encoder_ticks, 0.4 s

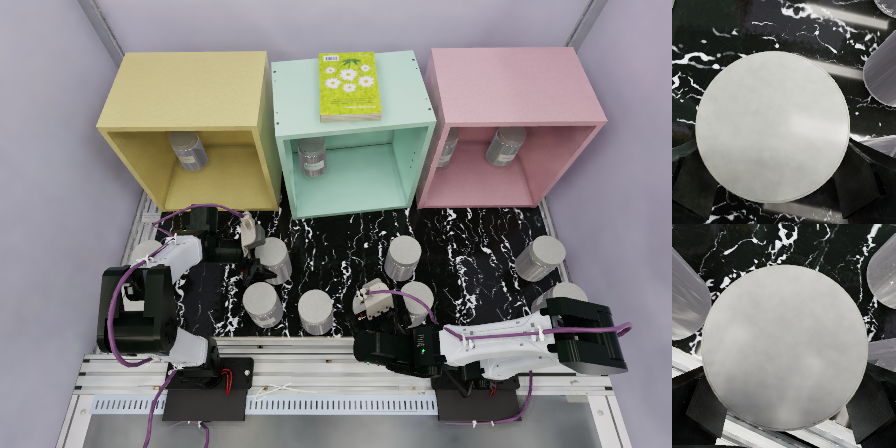R joints 87 69 27 -14 48 42, 124 -72 65, 77 32 -55, 43 -90 7, 81. L joints 1 86 40 -28 64 70, 259 174 74, 15 -89 -42, -98 -19 5, 80. Camera -144 4 974, 49 1 -87, 0 -100 -1
3033,2831,2352,1883,2598,2530,81,2060,3029,2503,1726,2777,2839,80

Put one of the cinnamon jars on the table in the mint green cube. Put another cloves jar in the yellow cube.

2977,2823,2565,1649,2610,2565,49,2077,2954,2561,1689,2764,2747,49
